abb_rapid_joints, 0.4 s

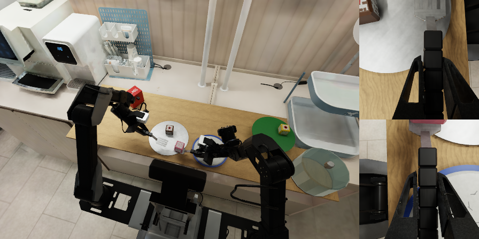R joints 31 128 -52 -17 41 -45, 295 -21 94, 3 77 -63, 100 -4 0, 16. L joints 1 126 -73 45 -39 97, 314 237 139, -5 -60 -80, -100 7 1, 16. Camera -95 -41 904, 56 15 -82, 26 -97 0
T_ROB_R: MoveAbsJ [31.3,128.4,-51.5,-17.1,40.8,-45.0], vmax, fine, tool0;
T_ROB_R: g_MoveTo 16.0;
T_ROB_L: MoveAbsJ [0.8,126.0,-73.1,44.9,-38.8,96.5], vmax, fine, tool0;
T_ROB_L: g_MoveTo 15.9;

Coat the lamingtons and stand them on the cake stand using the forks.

T_ROB_R: MoveAbsJ [17.6,129.4,-58.7,4.6,46.0,-65.8], vmax, fine, tool0;
T_ROB_R: g_MoveTo 0.0;
T_ROB_L: MoveAbsJ [-9.8,126.6,-72.3,33.5,-39.5,80.9], vmax, fine, tool0;
T_ROB_L: g_MoveTo 0.0;
